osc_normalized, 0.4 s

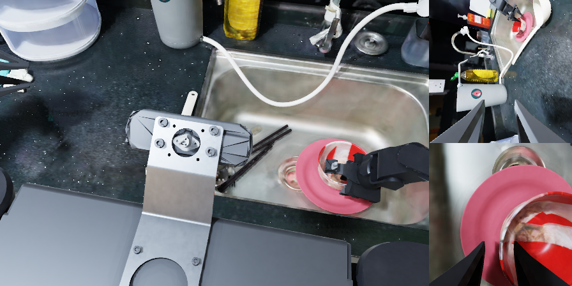R 399 -279 -151, 16 29 -94, 99 0 17, 35. L 310 356 196, 40 -85 -35, -35 21 -91, 35. Camera -49 -48 660, 53 11 -84, 20 -98 0

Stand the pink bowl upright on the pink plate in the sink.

[-0.024, -0.056, 0.256, -0.001, -0.001, 0.003, 0.26, 0.000, 0.000, 0.000, 0.000, 0.000, 0.000, 0.29]
